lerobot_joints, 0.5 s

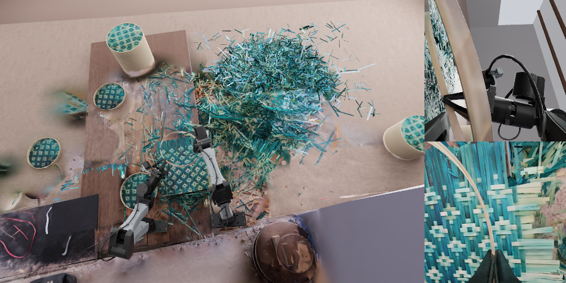R joints 13 109 104 -68 -8 20, 408 -110 180, 25 20 -95, -7 -97 -22, 3. L joints -16 65 19 53 19 -92, 322 79 258, 81 -58 12, -10 7 99, 70. Camera -26 -201 1453, 34 1 -94, -8 -100 -5
{"right_j1.pos": 13.4, "right_j2.pos": 109.1, "right_j3.pos": 104.1, "right_j4.pos": -68.1, "right_j5.pos": -8.1, "right_j6.pos": 19.9, "right_grip.pos": 3, "left_j1.pos": -16.4, "left_j2.pos": 64.7, "left_j3.pos": 19.0, "left_j4.pos": 53.1, "left_j5.pos": 19.4, "left_j6.pos": -92.0, "left_grip.pos": 72}

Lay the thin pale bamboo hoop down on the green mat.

{"right_j1.pos": 13.4, "right_j2.pos": 109.1, "right_j3.pos": 104.1, "right_j4.pos": -68.1, "right_j5.pos": -8.1, "right_j6.pos": 19.9, "right_grip.pos": 0, "left_j1.pos": -16.1, "left_j2.pos": 64.4, "left_j3.pos": 18.0, "left_j4.pos": 51.9, "left_j5.pos": 19.6, "left_j6.pos": -91.9, "left_grip.pos": 71}
